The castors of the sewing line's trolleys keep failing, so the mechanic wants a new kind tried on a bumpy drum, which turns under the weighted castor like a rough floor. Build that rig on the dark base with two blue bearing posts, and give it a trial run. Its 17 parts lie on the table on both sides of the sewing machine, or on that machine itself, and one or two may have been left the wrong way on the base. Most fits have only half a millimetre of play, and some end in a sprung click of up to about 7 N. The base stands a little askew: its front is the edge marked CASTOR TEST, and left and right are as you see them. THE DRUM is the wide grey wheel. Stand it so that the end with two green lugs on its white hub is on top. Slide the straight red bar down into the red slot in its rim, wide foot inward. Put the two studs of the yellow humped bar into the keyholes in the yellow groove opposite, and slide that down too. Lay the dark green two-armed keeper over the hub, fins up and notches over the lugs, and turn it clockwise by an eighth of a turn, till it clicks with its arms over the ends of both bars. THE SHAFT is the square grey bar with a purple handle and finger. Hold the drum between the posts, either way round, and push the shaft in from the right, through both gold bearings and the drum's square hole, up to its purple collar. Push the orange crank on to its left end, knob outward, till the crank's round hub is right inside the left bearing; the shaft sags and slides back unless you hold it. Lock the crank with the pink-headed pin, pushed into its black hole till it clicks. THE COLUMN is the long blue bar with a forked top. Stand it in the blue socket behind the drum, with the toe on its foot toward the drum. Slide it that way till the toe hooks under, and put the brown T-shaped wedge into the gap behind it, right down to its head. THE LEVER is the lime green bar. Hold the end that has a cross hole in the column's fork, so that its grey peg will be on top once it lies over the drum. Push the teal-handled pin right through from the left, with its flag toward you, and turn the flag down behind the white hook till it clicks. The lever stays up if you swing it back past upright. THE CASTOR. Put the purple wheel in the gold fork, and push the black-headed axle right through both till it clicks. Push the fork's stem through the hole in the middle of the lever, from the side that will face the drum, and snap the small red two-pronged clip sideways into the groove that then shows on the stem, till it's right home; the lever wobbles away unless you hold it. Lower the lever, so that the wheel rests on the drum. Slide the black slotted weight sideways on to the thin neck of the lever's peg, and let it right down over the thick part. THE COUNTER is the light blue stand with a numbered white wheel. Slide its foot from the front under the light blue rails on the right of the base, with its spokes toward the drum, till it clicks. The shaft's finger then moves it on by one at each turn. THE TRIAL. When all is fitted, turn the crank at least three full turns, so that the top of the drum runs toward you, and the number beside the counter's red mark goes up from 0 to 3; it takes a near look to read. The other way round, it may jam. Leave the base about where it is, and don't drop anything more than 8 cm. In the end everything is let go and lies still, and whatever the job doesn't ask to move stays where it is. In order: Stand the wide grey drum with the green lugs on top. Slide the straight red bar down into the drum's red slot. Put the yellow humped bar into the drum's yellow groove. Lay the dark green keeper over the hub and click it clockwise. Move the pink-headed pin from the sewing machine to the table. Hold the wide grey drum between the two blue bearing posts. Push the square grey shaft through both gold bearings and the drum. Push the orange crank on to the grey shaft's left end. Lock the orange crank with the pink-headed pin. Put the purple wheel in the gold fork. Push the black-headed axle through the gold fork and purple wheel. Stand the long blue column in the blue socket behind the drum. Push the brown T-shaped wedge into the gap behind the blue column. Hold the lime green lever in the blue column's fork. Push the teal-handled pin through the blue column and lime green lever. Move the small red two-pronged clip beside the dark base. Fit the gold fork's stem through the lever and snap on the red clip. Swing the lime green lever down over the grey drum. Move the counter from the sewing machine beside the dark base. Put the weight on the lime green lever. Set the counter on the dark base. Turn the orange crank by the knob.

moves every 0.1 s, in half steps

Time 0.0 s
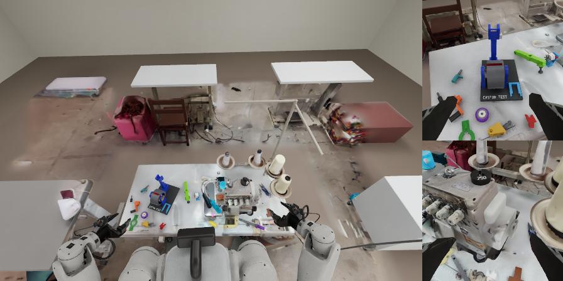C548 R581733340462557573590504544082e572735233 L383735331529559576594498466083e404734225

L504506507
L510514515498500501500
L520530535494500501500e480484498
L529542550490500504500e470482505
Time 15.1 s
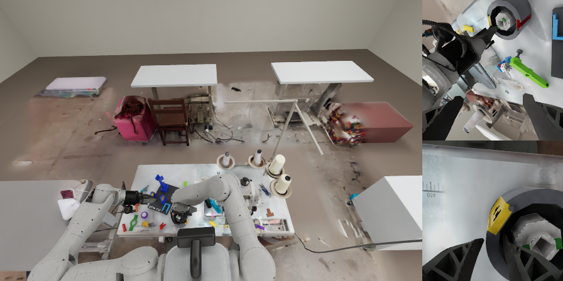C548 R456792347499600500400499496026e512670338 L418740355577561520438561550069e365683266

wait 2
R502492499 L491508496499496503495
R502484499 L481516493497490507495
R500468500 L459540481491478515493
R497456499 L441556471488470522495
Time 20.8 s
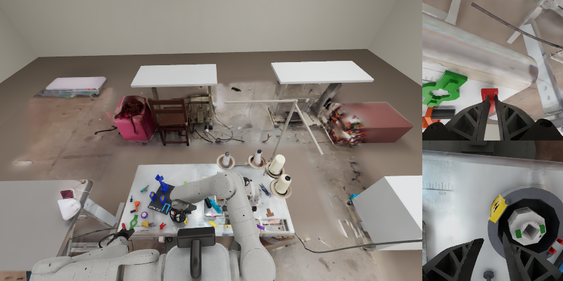C548 R456783347499600500400499496026e516665338 L357798332465572560414500449010e366678263

L521444496493498488491
L552436493482492471491
L581438490471488457491
L598428498468488449491
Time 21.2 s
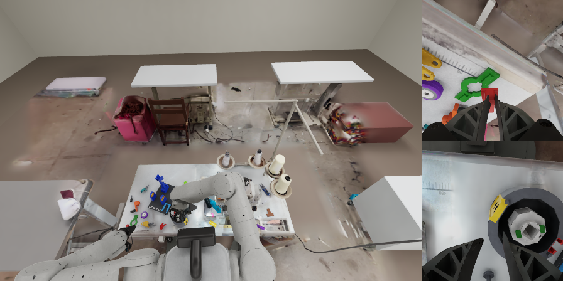C548 R456783347499600500400499496026e516665338 L371788328483589543419512442010e369665258

L603424502467488447491e525446480
L604426515464486447491e508480502
L605438521458486448491
L604448546456486452491
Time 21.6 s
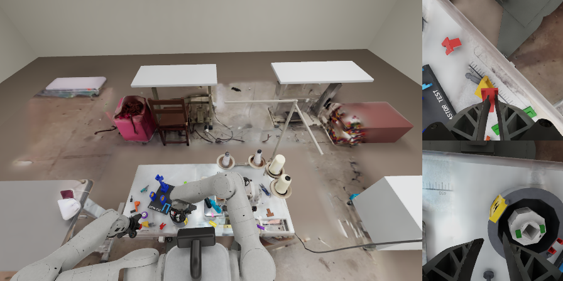C548 R456783347499600500400499496026e516665338 L391776328513598517432521430010e371661257

L608454562455486455491
L612466576455486455491
L610474582454488456491
L598482573464490461491
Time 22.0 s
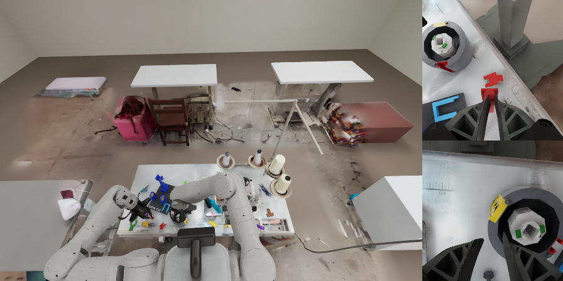C548 R456783347499600500400499496026e516665338 L412769341543589484447510416010e366695276

L587484564475494468491
L561486552478494481491
L548482550479494485491
L559502538480496484491
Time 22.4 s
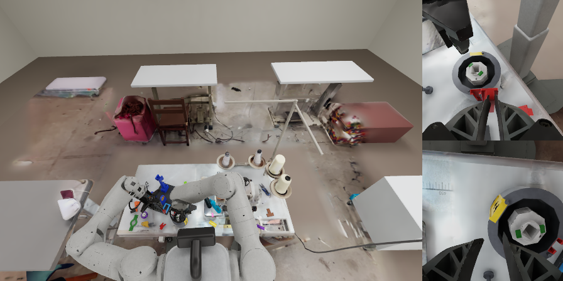C548 R456783347499600500400499496026e516665338 L424767349557577472452504412010e370701292

L571522526482496486491
L557540504487498491491
L532550491
L511544491e505498511
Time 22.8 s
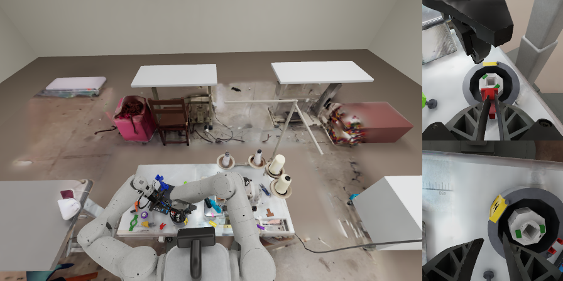C548 R456783347499600500400499496026e516665338 L435774351562571468454501411010e375705300

L503536493e503492512
L497516499
L500504500
hold
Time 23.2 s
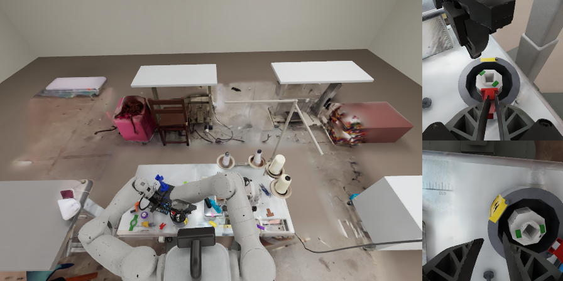C548 R456783347499600500400499496026e516665338 L435777351562571467453500412010e375704301

hold
hold
L501502502
L499502503498502501491
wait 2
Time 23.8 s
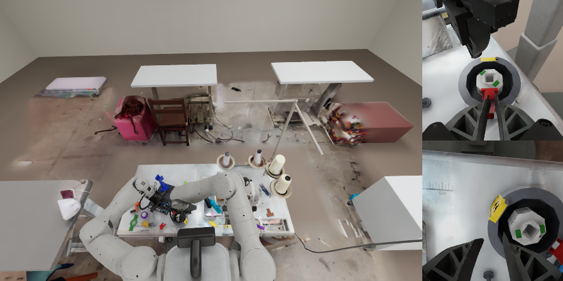C548 R456783347499600500400499496026e516665338 L435777352561571466453499412010e375704302

hold
hold
L498502501
L497504502501498502491
L498508501
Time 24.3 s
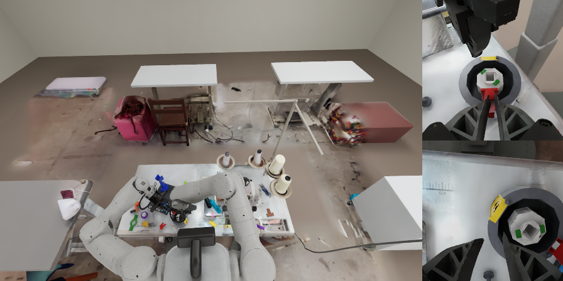C548 R456783347499600500400499496026e516665338 L435777352561572467453499412010e376704302

L497510499
L499510498e502488511
L498508501e503484512
L498504504
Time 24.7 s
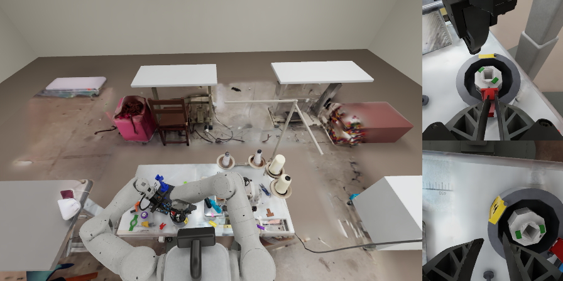C548 R456783347499600500400499496026e516665338 L435779351561572467453499412010e376703303

L500504504
L503504501
L500504500
L499506498
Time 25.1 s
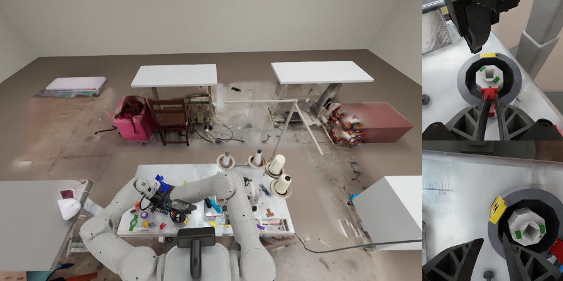C548 R456783347499600500400499496026e516665338 L435780352561572467453499412010e376702303

L498508501e502486511
L498506501e502486511
hold
hold
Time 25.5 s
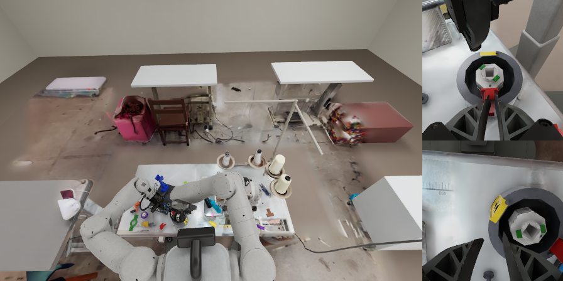C548 R456783347499600500400499496026e516665338 L435780352561572467453499412010e376701304

hold
hold
L500510500
L500520500
L499530498
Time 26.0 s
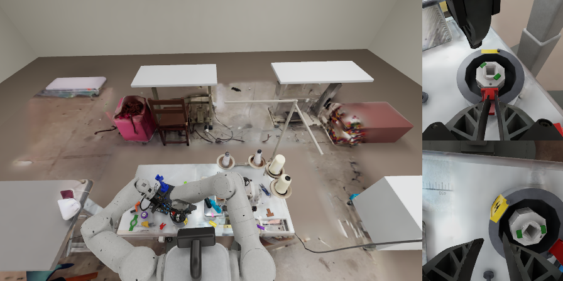C548 R456783347499600500400499496026e516665338 L435782352561572467453500412010e376702305

L498536497497498499491
L498534497
L499538494
L500520496
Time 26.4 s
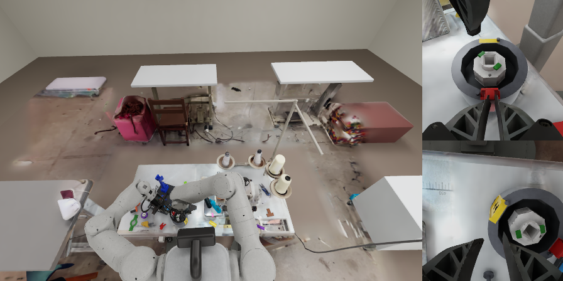C548 R456783347499600500400499496026e516665338 L435788352562571467454499411010e378704306

L499508498e503494508
L499504498e501492506
hold
hold
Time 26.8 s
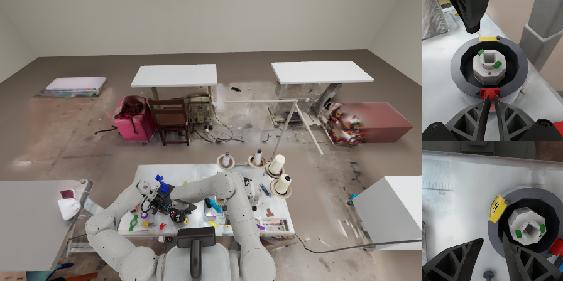C548 R456783347499600500400499496026e516665338 L435789352562571467454499411010e378703307

hold
L499500498500500500514
L499500498500500500514
L499500498500500500511
hold
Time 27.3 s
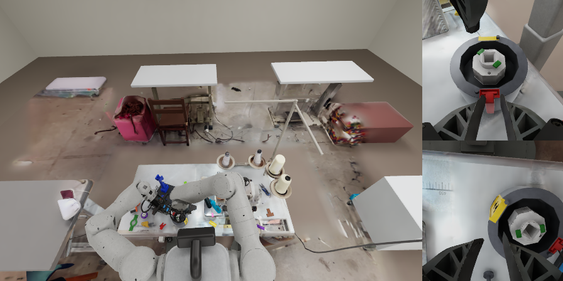C548 R456783347499600500400499496026e516665338 L434789352562571467454499411022e378703307

hold
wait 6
R505500497500506500500 L495494503
R508498495501514502500 L490488506
R518496487502528503500 L481478512
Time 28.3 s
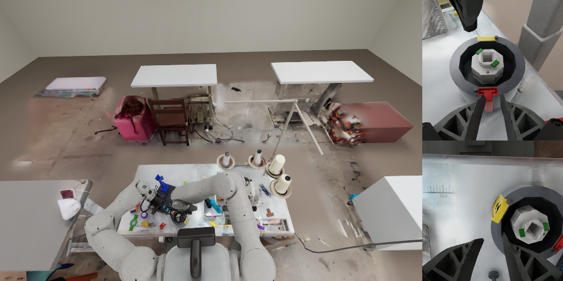C548 R458783347499600501400498504026e518664338 L433787352562571467454499411022e378702307

R523492481502540503500 L475468516
R534490472503556505500 L477472517
R540488466505568508500 L483480515
R551494454503574512500 L493490507e503484508
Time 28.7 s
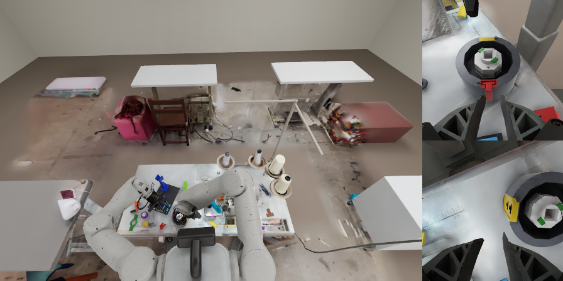C548 R465781342495600507412492548026e529664339 L429783354562571467454499411022e377701307

R558498445502576515500 L498494504e504482510
R571514429500574523500
R577526416500570531500 L502498503
R584534419496568538505e680630467
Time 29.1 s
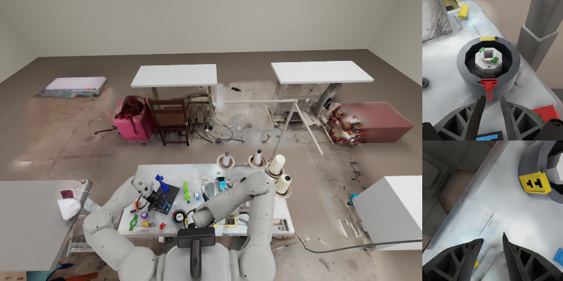C548 R477783334485597517447478582026e553677341 L429783354562572467454499411022e377699307

R578534432493564545505e666588436
R579530460493564549500
R578528474492562552500 Le503486508
R578524489492562552500 Le504484510
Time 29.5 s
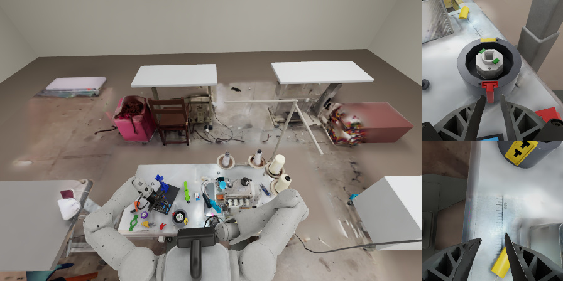C548 R493788328456585529506470595030e587690321 L429783354562571467454499411022e378698308

R585524489491562550500e598508377
R601512491496564547500e589498348
R620504496498564542500
R626492494497562537500
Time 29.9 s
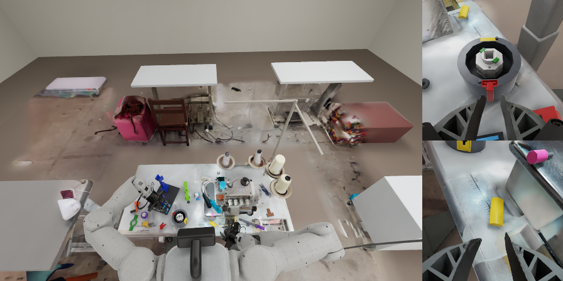C548 R511789327446568549553483583030e605691287 L429783354562571467454499411022e378697309

R625480500500560533500
R566498518501554516505e498480539 Le504484510
R495520529499546506505e492570514 Le504482510
R411538516489506497500e468636482
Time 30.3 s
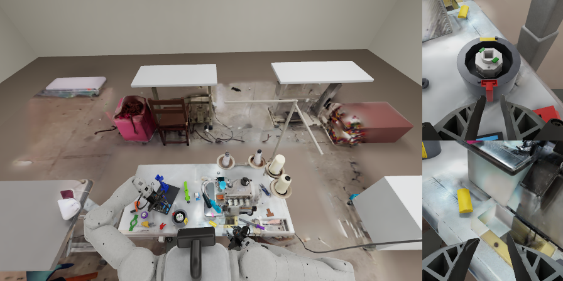C548 R521789329455563563575489566035e606695263 L429783354562571467454499411022e378695310

R373538530486490497500e436684443
R390522529483468503500e466618498
R429506519482454509500e499538550
R492492517492468505500
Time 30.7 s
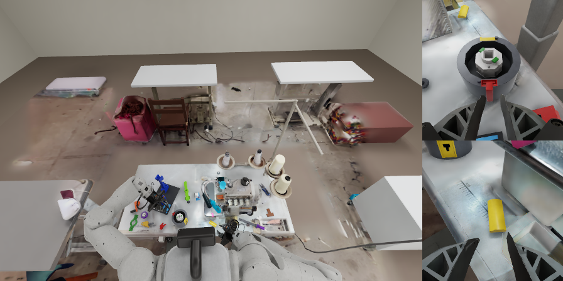C548 R507794330444570544560499580035e602712261 L429783354562571467454499411022e378695310

R520500506494482499500
R508498502497492499500 Le504488507
R506500506 Le504488507
R499498503
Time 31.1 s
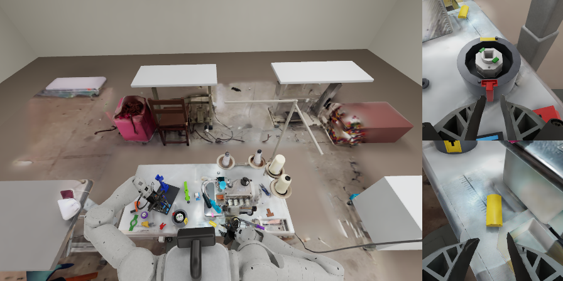C548 R509794331442571539556500583035e604708265 L429782355562571467454499411022e379693311

hold
hold
hold
hold
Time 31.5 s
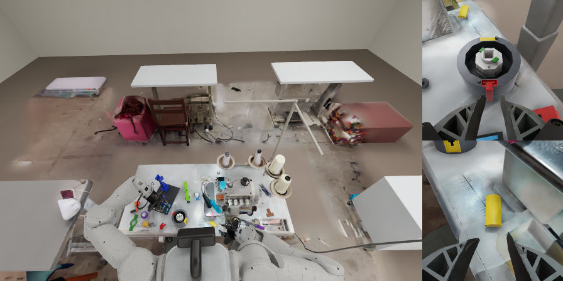C548 R509794331442571539556500583035e604708265 L429783354562571467454499411022e379693311

hold
hold
hold
R493510507500498500500
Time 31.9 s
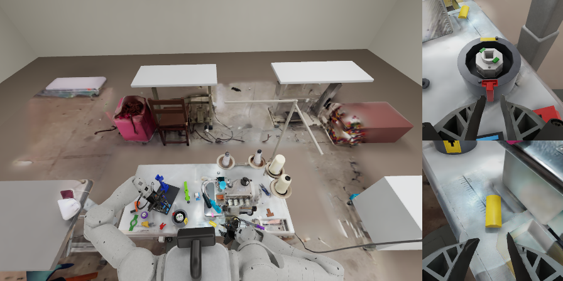C548 R508794331441571539555500583035e603709265 L429783355562571467454499411022e379693311

R483518515
R478528521500496500500
R472534522
R477532519
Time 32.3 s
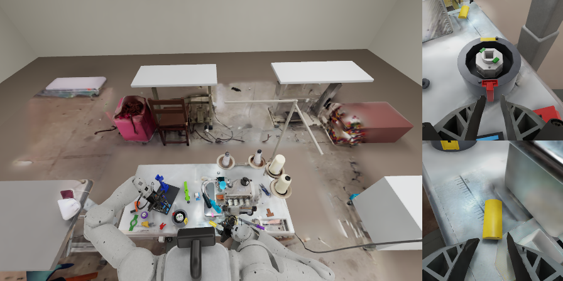C548 R503799335440571538554500584035e599720263 L429783355562571467454499411022e379693311

R481526514
R491516508500500500474
R498506501500500500474
R501504497500500500485
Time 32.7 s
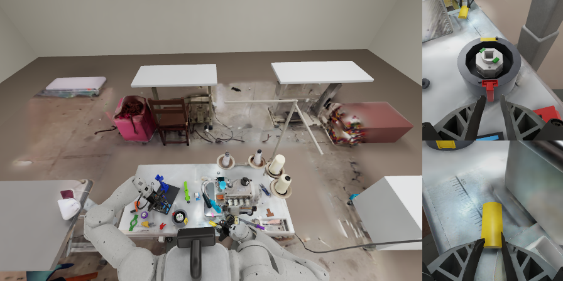C548 R501802336440571538554500584021e596724263 L429783355562571467454499411022e379693311

R501504497500500500489
R501504497500500500489
R501504497500500500489
hold
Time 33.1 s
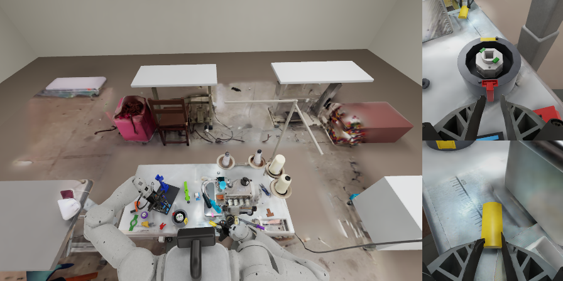C548 R501802336440570538554500584021e596724263 L429783355562571467454499411022e379693311

hold
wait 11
R502490499
R502478499
R491456494499494498490
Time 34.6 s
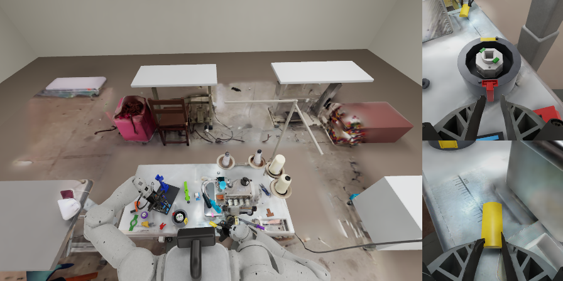C548 R502800335441572537553501585021e597723263 L429783355562571467454499411022e379693311

R476438489500488500490
R441438471500478504490
R415444454499468506490
R393448446500468504490
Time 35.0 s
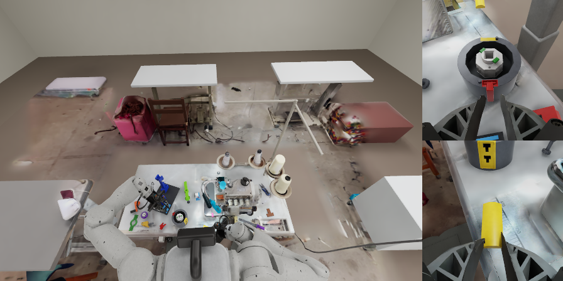C548 R492792328436572526541504591021e597724266 L429783355562571467454499411022e379693311

R386446453507472503490e451574519
R374450475510472501490e428592540
R369454497515472498490
R375466538527476495490
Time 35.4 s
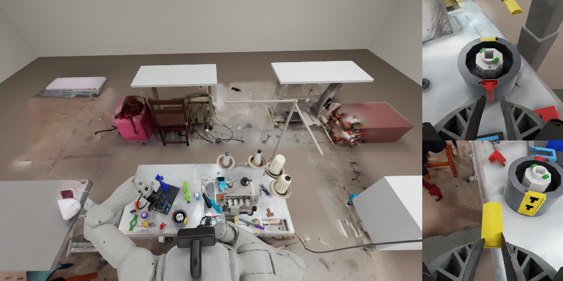C548 R466784323434573518521495598021e582742276 L429783355562571467454499411022e379693311

R384478563535478495490
R394484583547482499490
R399486591554486504490
R413478583563490517490
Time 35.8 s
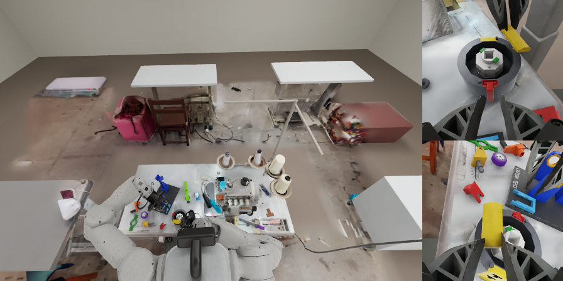C548 R445781339430562534510461592021e567749292 L429783355562571467454499411022e379693311

R424468578569492527490e469518491
R456460551564498538490e495514458
R479448530558502551490
R503446517553502554490
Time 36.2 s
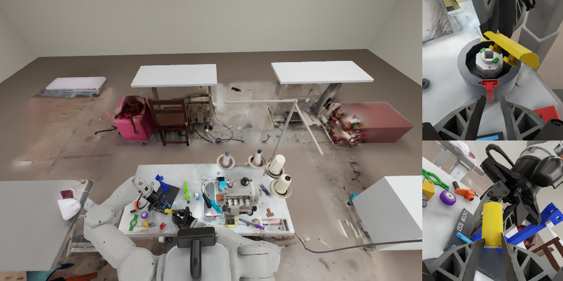C548 R436769349417515553528429564021e564752287 L429783355562571467454499411022e379693311

R511450510549502552490
R511458510541502543490
R505466508531502535490
R503474508522502524490e470512497
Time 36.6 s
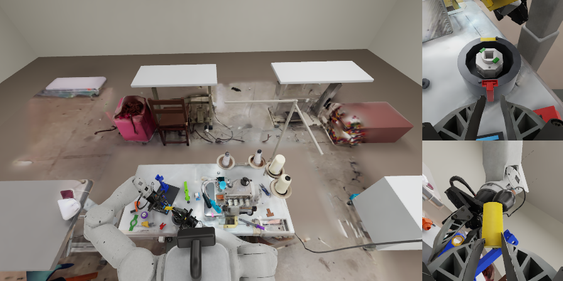C548 R437761350419476553551426544021e561754285 L429783355562571467454499411022e379693311

R501482506514502515490e477508498
R505488508507502507490
R503494508
R501492506
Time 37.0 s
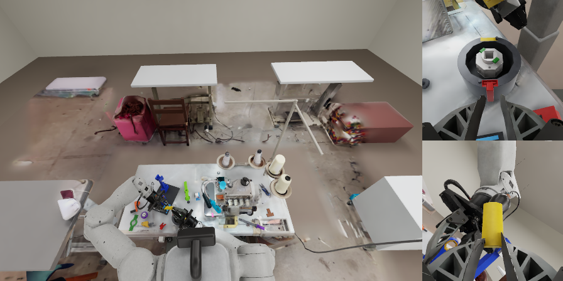C548 R437760350420470552554426540021e559755284 L429783355562571467454499411022e379693311

R501490506
R501488506
R501488506
R502490503
R501494502
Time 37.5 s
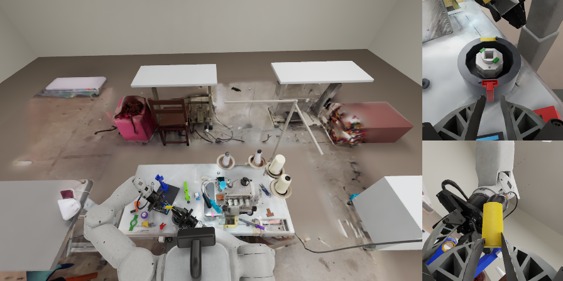C548 R437759351420470552554426540021e558755285 L429783355562571467454499411022e379693311

hold
hold
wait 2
L499492498498494501500
L498482497498488501500
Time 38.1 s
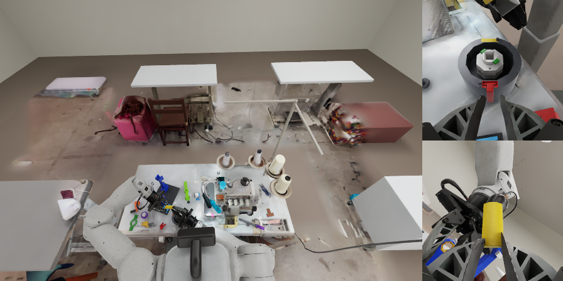C548 R437759351420469552554426540021e558755285 L429782354562571468457498410022e378692309

L492462491497474499500
L489446486494464499500
L482422483491448496500
L481404481488436496500
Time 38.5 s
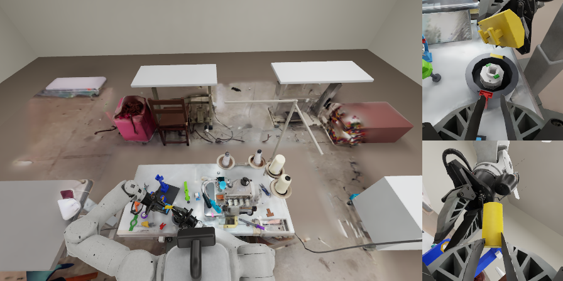C548 R437759351420469552554426540021e558755285 L427770351570570484486491401022e370688293

L477394479489434493500
L480390479490434488500
L482408483493444488500
L484426486494456490500
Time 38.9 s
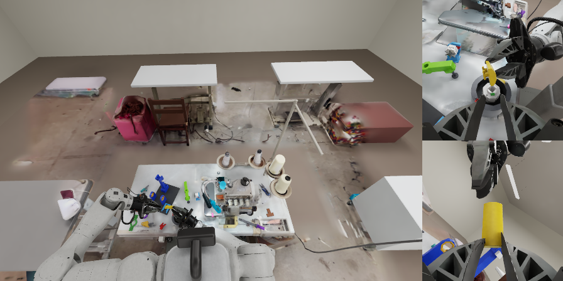C548 R437759351420469552554426540021e558755285 L424751347576565509527481406022e365689266

L492450491496472493500
L494468494497482495500
L496486498499492498500
L498494501
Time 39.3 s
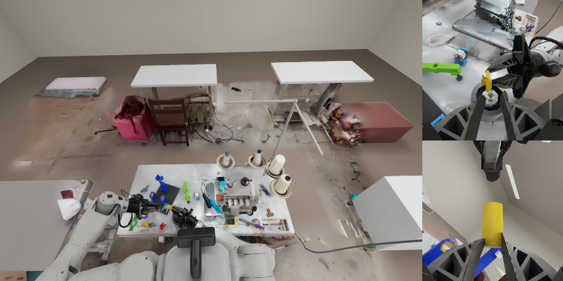C548 R437759351420469552554426540021e559755285 L423746346576563516537478410022e366690258

hold
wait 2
L508508502
L518516505500498500500
L531526504
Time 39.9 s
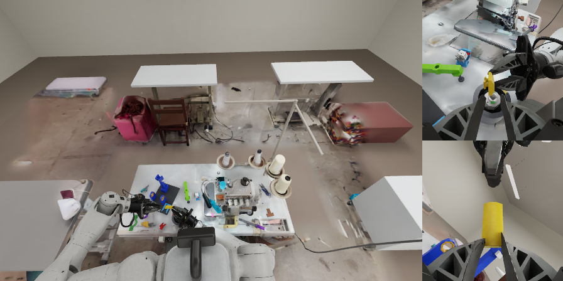C548 R437759351420469552554426540021e559755285 L425748347576563518538479410022e366690259

L536530505
L533528503
L526522500
L515514498499500498478
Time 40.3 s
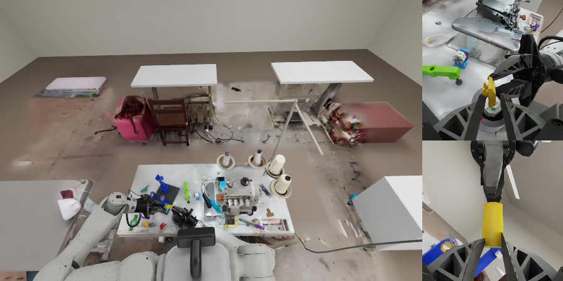C548 R437759351420469552554426540021e559755285 L430752349576563517538479410016e365690262

L508506497499500498478
L503502498498500501490
L501502497498500501493
L501502497500500500493
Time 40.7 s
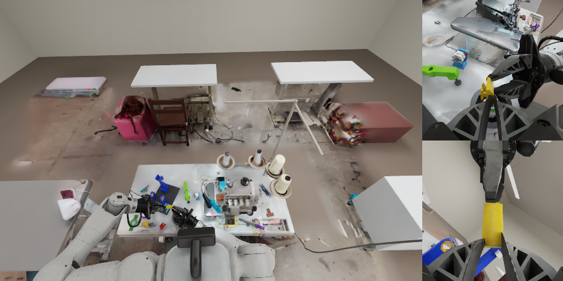C548 R438759351420470552554426540021e559755285 L431753349576563517538479410008e365690262

L501502497500500500493
hold
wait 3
L502500499500500500514
L500500500500500500507
